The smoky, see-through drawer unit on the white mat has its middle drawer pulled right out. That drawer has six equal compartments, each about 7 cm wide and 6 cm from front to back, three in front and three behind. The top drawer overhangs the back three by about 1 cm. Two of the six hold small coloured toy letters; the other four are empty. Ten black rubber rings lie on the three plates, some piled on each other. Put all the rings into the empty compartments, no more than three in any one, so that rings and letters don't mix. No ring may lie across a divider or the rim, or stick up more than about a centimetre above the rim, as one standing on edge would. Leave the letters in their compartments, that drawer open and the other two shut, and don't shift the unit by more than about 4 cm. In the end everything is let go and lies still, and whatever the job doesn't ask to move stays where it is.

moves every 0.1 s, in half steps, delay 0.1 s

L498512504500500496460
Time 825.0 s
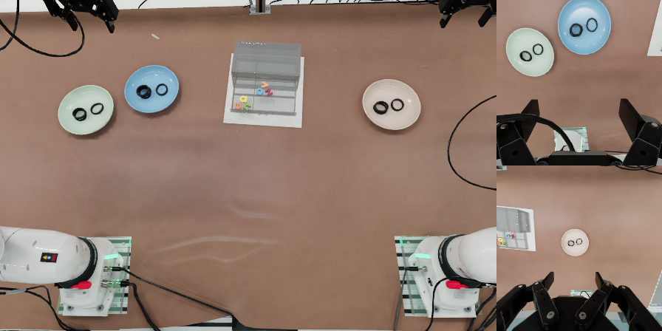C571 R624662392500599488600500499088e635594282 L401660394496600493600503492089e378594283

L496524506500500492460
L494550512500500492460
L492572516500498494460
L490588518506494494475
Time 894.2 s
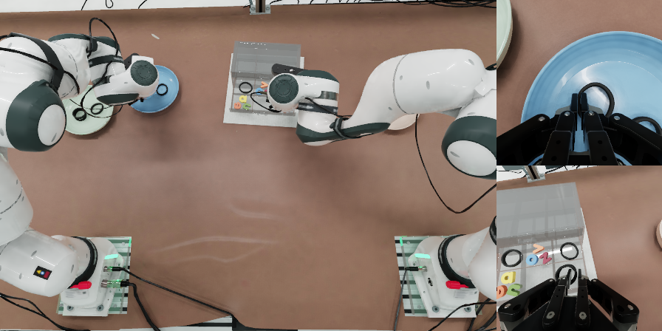C571 R527747392511590542596501473017e598618309 L392759410463586535570500572007e391614316

R500478488 L500500498500500500494
R504456476 L500486498500500500494
R510436466 L500474498
R542438464498506498500 L516456492
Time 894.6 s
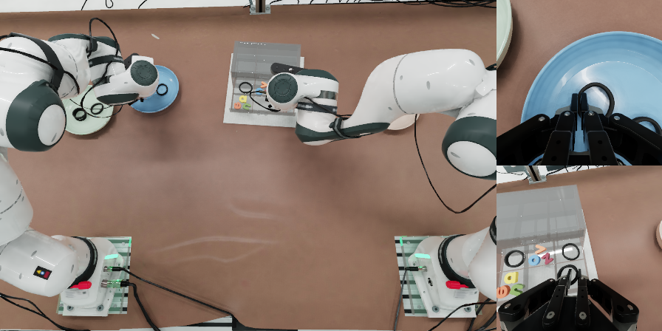C571 R526744392511590543596501473017e599617308 L393758410464586535570500572006e391614316

R576446463496510498500 L532440482
R606468463494514498511 L556434471498502500494
R624482465492518500511 L576434459496506500494
R628492469492520502511 L587442449494510500494
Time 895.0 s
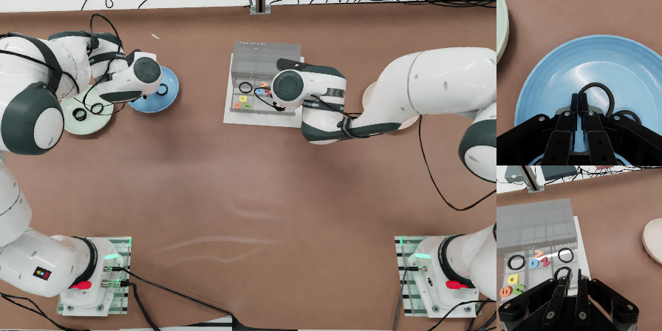C571 R535739391515589544595500469027e603612305 L399753411464585538570498571006e392612313

R622496471492520504500 L587450443492512500494
R616500471494522504500 L583458441490512500494
R612500471494524504500 L579460445490512500494
R610500471494524504500 L579462449490514500494
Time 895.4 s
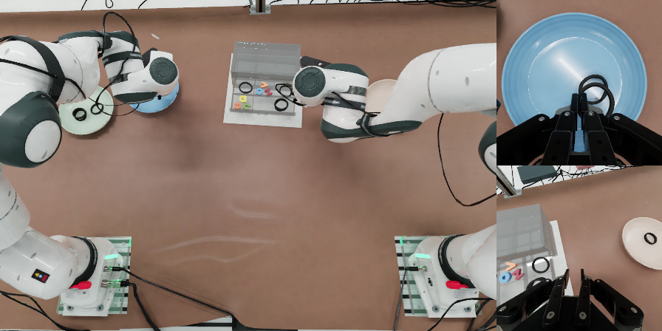C571 R550740391519589541592499460028e608609303 L413748407467586539574498568006e394610309

R608500473496524504500 L579464453490516500494
R608502475496524506500 L580464457490516500494
R608502475496526506500 L582464461490516500494
R608502477496526504500 L584464467490518500494
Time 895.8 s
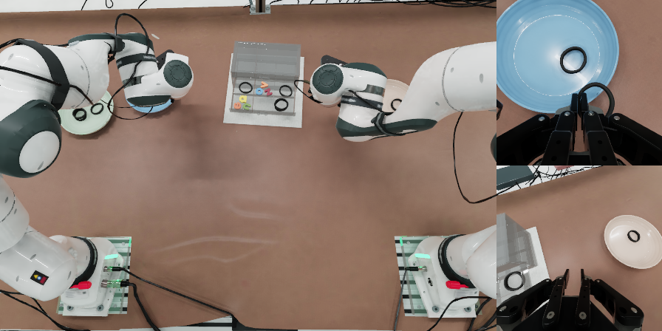C571 R564741391523589538586499450028e611606302 L426745403470587540578498562006e397608306

R608502477498526504500 L586466469492518500494
R606504477498526504500 L586468473492520500494
R604504477498526504500 L586470473492520500494
R604506479498524504500 L588472477490520502494
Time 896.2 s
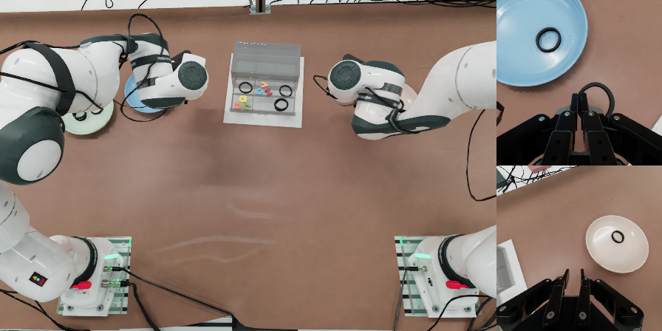C571 R580744392528589535579499438028e615605301 L441742400475588541583498555006e399608305

R604506481498524504500 L590474479490520502494
R604506481498522504500 L592478483490520502494
R602506481500522504500 L594484485490520500494
R602506481500520504500 L596492487490520500494
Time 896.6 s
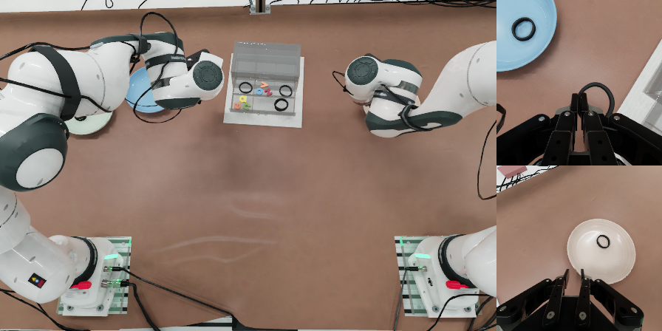C571 R594746392532590530570498429028e618604302 L454738398480588542588498547006e401608304

R600506481500520504500 L596496489488520502494
R600508481500518504500 L598498491488520502494
R598508483500518504500 L600498493488520502494
R592508481500514504500 L602498495490520502494
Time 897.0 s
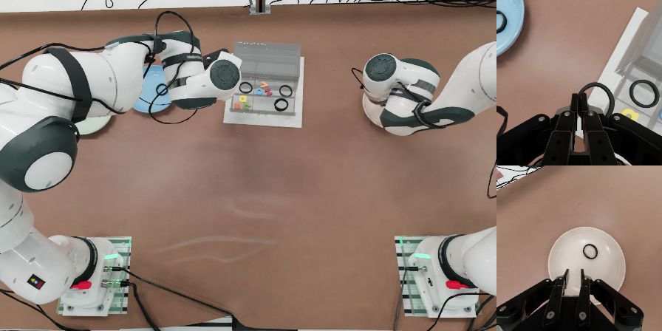C571 R611749393536589527562499421028e622604304 L470736397484589542593498538006e406611305

R586510481500512504500 L602498497490520502494
R572510481500510504500 L602498499488518502494
R560512481500508504500 L602500499488518502494
R546512482498504504500 L602500503488518500494
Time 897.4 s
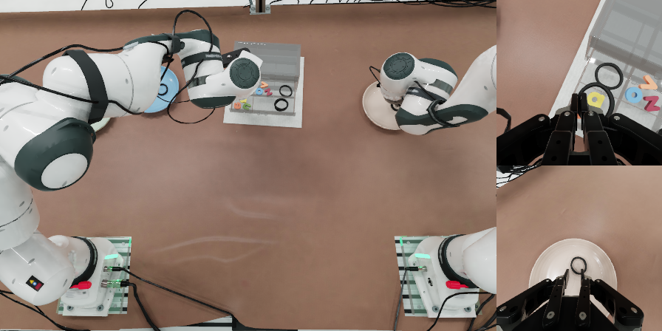C571 R622751393537589525557499418028e624604304 L483735397488590542595499531006e410615307

R538512482 L604502505488518500494
R530514484 L604504507488516500494
R526516484 L604506509490516502494
R518516484 L602508511490514502494
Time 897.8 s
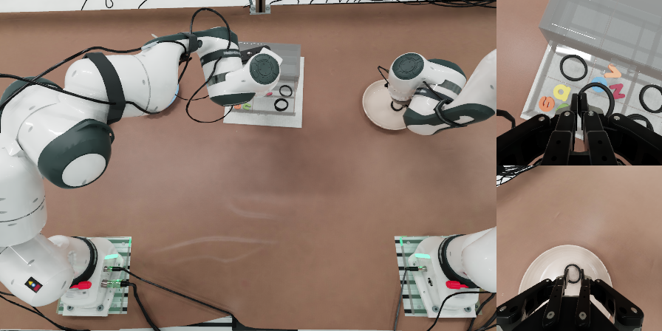C571 R628752393538589525556499417028e626605305 L497735398491590542597499524006e415622310

R512514484 L596510511490512502494
R508510484 L574510509490510500494
R504506484 L562510511488508500494
R504504486 L552510511488508500494
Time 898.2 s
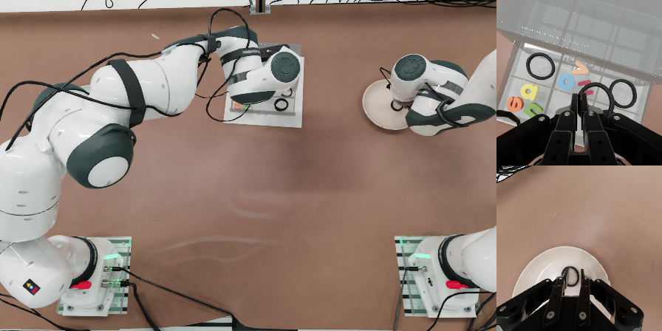C571 R630753393537589524556499417028e626605306 L511736400492590542598499519006e422631312

R504504486 L542506508488506500494
R504504486 L540506506490506500494
R502502486 L536508502490506500494
R502502488 L534506500490504500494
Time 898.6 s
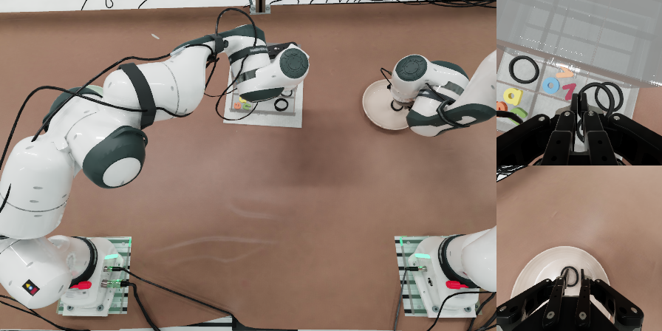C571 R630754393537590524556499417028e626605306 L515737403493591542598500518006e425636313

R502500488 L526504496490504500494
R502500488 L522506496490504500494
R502500488 L520506498490504500494
R502500488 L520506498490504500494
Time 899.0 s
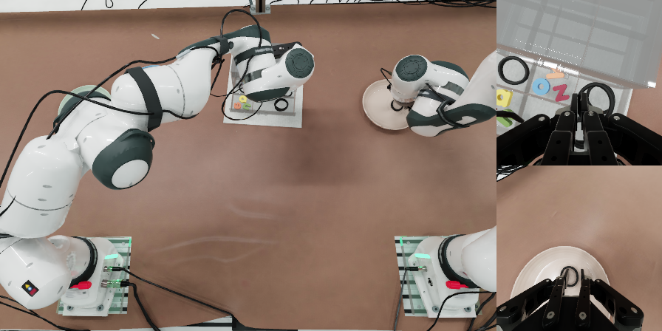C571 R630754393537590524556499417028e626605306 L518738403493590542598499518006e427640314

R502500488 L518508500490504500494
R502500490 L516508498490506500494
R500498492 L512506496490506500494
R498496494 L510504494490504500494
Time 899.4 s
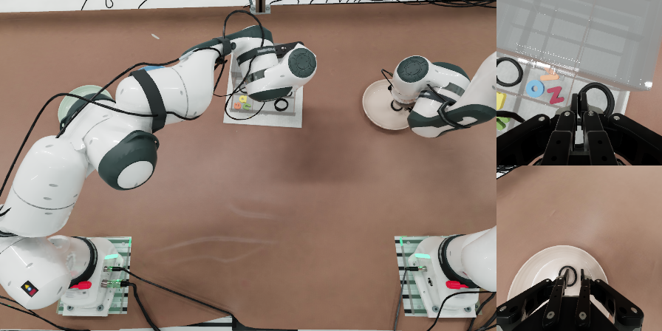C571 R630754392536590524556499417028e626605306 L520739405493590542598499518006e428643314

R498494496 L508500492490504500494
R498494498 L506498490490504500494
R498494498 L506498490490504500494
R498494498 L504498490490504500494
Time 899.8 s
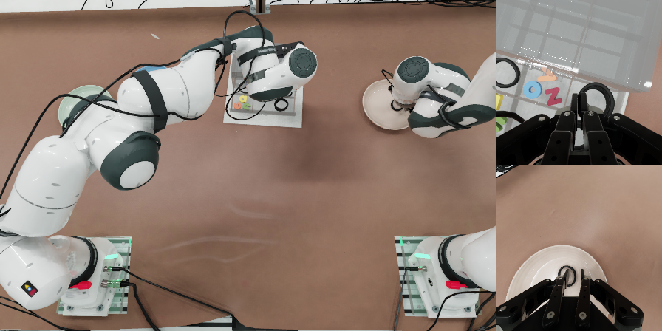C571 R630755391536590524556499417028e627605306 L520740405493590542598499518006e429644315

R498494498 L504498490490504500494
R498494498 L504498490490504500494
R498494498 L504498490490504500494
R498494498 L504498490490504500494
R498494498 L504498492492504500494
R500494498 L504500494494504500494
R500494498 L502502496
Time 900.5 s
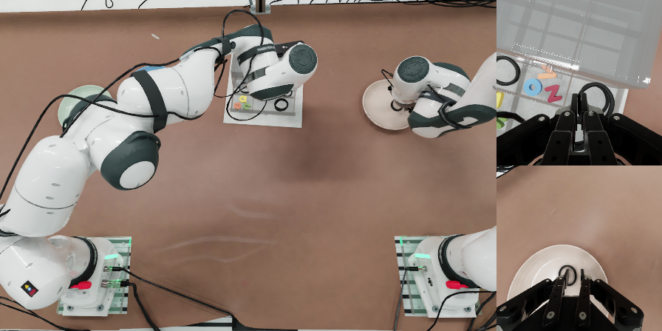C571 R630754391536590524556500417028e627605306 L520739404493592539599500517006e429644315

R502496498 L502502498
L500502498
hold
hold
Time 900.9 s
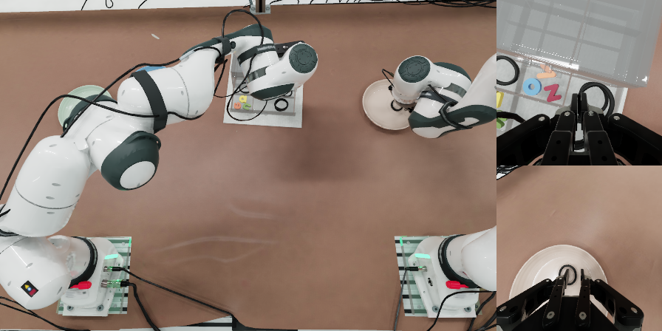C571 R630754391536590524556500417028e627605305 L521739404493592539599500516006e429644315

hold
R502508500 L502510498
R502516500 L502516500
R502522500 L502522504
R502526500 L502524508
R500528502 L504520508
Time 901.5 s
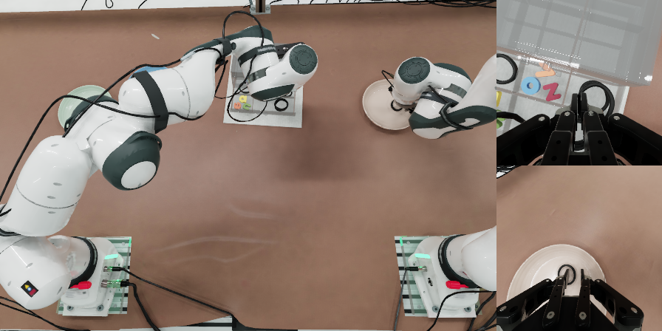C571 R630754391536590524557499418028e627605305 L521741404493592538599500516006e429645315

R500530506 L504518510
R500530508 L504518510
R498528510 L504512508
R498524512 L504512508
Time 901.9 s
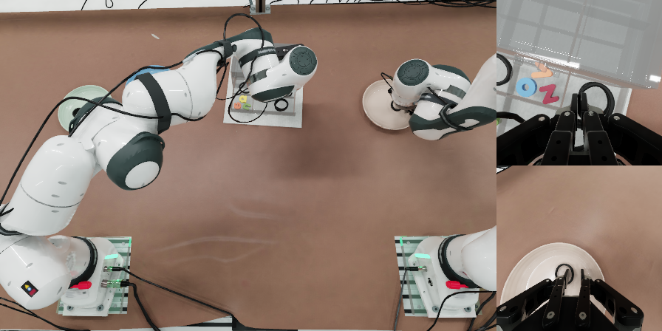C571 R630755390536590524558498418028e627605306 L521744404493592538599501516006e430648316

R498522512504504502500 L502510506
R498520514504504502500 L502506506
R498518514504504502500 L502502504
R500518512 L504500504
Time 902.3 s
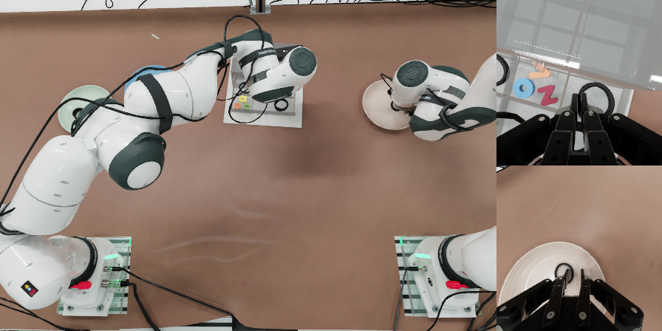C571 R630756389536590524558498419028e627605306 L521746405493592538599501517006e430649316

R500518512 L504500504
R500518512 L504500504
R500518512 L502500504
R500518512 L502500504
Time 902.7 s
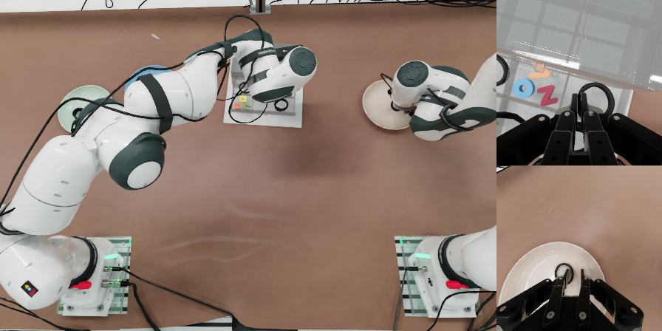C571 R630756390536590524558499418028e627606307 L521745405493592538599501517006e430649316

R500518512 L502500504
R498512512 L502500504
R496508512 L502500504
R494504508 L502500504
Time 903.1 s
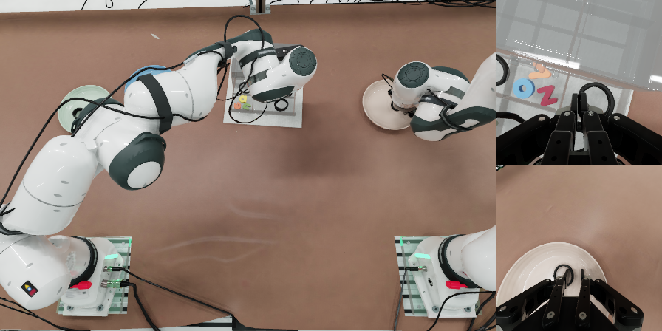C571 R631758390535590524556500417028e626606308 L521745405493592538599501516006e430649316

R494504506 L502500504
R494504504 L502500504
R494504504
R494504504
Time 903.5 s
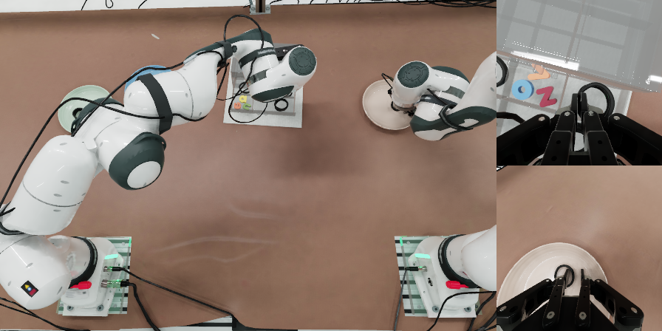C571 R631758390535590524556500417028e626607308 L521745405494592538599500516006e430649316

R496504504
R496504504
R498504502
hold
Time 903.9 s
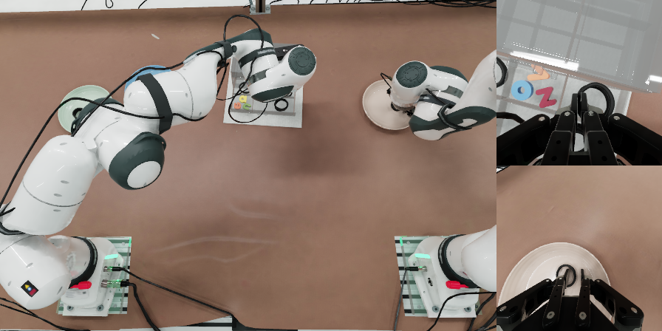C571 R630758391536590525557500418028e626607308 L521745405494592538599500516006e430649316

R500504498
R502504498
R502504498
R502504498
R502504498
R502504498
R502504498
R502504498498502500472 L500500500500500502514
R502504498498500500472 L500502500500500502511
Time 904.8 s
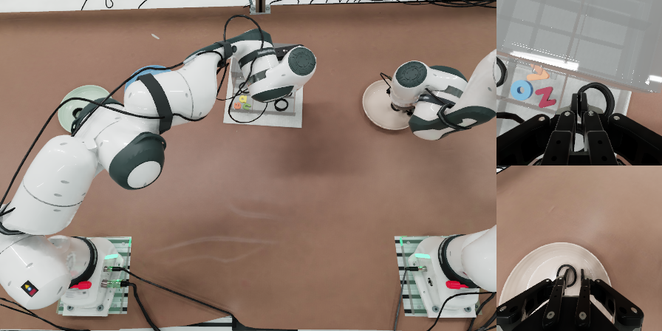C571 R630758391536590525557500418028e626607308 L521745405494592538599500516006e430649316

R502504498498500500472 L500502500500500502511
R500504496498500500488
R498504496498500500493 L500488496
R498504496498500500493 L502474490
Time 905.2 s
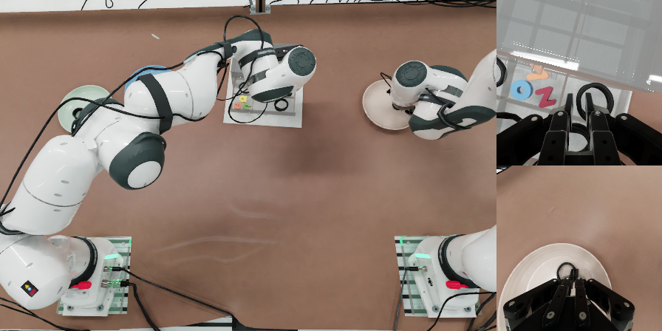C571 R630758392536590525557500418007e626607309 L521746405494592538599500516017e430649316

R498492496498500500493 L500448480
R498478496 L498426468
R482460494 L470418464500496502500
R464440494 L438418459500492504500
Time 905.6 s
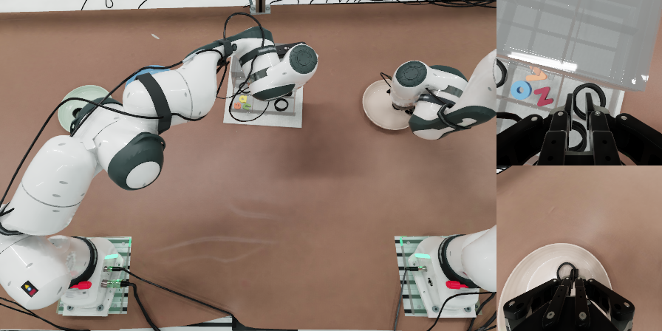C571 R630758392536590525556500417007e625607308 L523739405496592539599498515017e429646315

R438430493498496500494 L404438463498488506511
R420422493498492500494 L380456467498484504511
R410426489500488500493 L368472475500482504510
R408432487498488500494 L366484479500482502500
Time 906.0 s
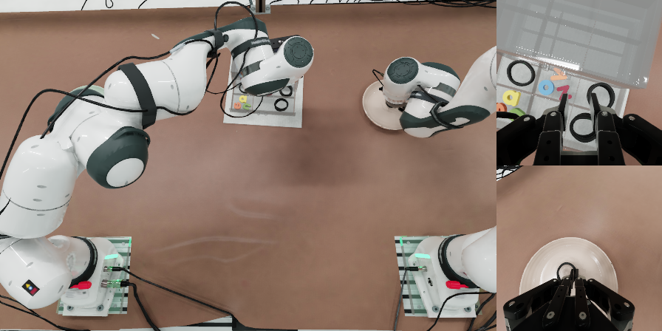C571 R621754392535590526558501418007e624605306 L515732404493592539598500518028e425636314

R410440485498486498494 L368492479502482502500
R410444487498486498494 L370496479502480500500
R410448489498484498494 L374496481504480500500
R410448489498482498494 L376496483506480500500
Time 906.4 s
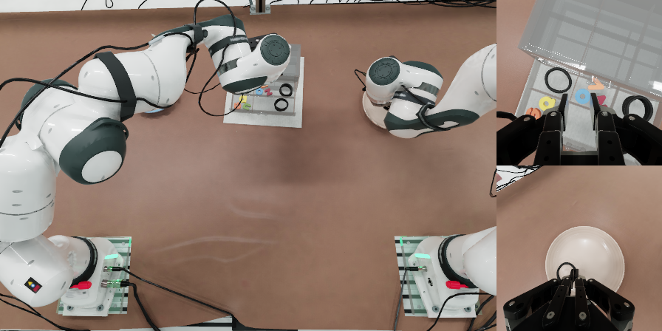C571 R605749392534589529564501423007e621604302 L497733405489592539597501526028e417626312

R410450489496482498494 L376496485506480502500
R410452489496480498494 L378498487506480502500
R410452489496480498494 L378498487506480502500
R410456491498480498494 L380500489508478502500
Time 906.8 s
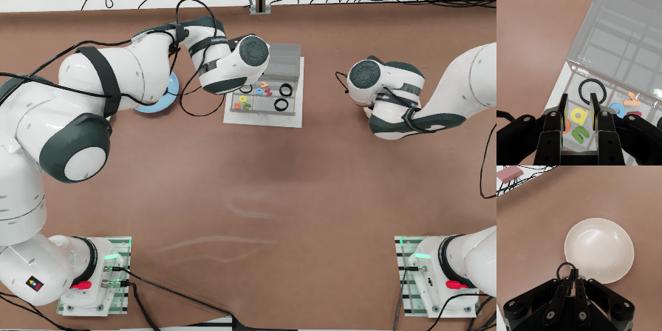C571 R590746391531589533571501429007e617604301 L482735406485591539594501533028e412620311

R410460491498480498494 L380502491508478502500
R408464493496480498494 L382502491508478502500
R408468493496480498494 L384504491508480500500
R406472495496480498494 L384504491508480500500
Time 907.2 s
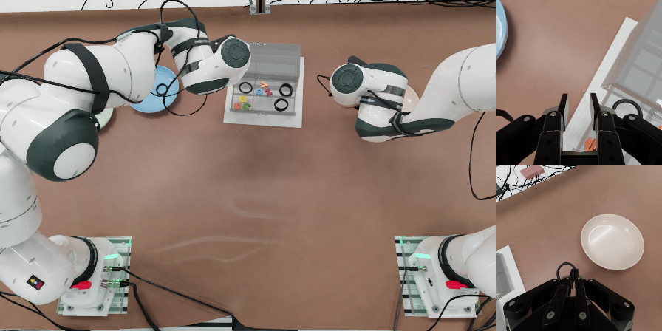C571 R578743390528589537576502435007e614604300 L469737408481590539591502541028e408617310

R404474497496480496494 L384504491508480500500
R404476497496480496494 L386504491506480502500
R402476497496480496494 L388504491506480502500
R402478497496482498494 L390506491506480502500
